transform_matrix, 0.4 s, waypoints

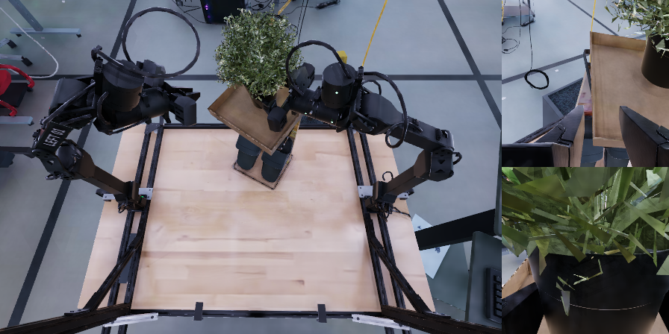R 162 -22 479, 53 83 -19, 85 -52 8, 67. L 136 149 494, 65 -63 -43, -61 -77 20, 22. Camera -251 4 931, 41 1 -91, 1 -100 -1
right matrix: 0.030 0.850 0.525 0.162 0.200 -0.520 0.831 -0.022 0.979 0.080 -0.185 0.479; gripper: 0.067
left matrix: 0.454 -0.611 0.649 0.136 -0.132 -0.766 -0.629 0.149 0.881 0.200 -0.429 0.494; gripper: 0.022

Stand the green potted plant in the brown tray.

right matrix: 0.028 0.850 0.527 0.161 0.202 -0.521 0.829 -0.022 0.979 0.083 -0.186 0.473; gripper: 0.027
left matrix: 0.454 -0.611 0.649 0.136 -0.132 -0.766 -0.629 0.148 0.881 0.199 -0.429 0.494
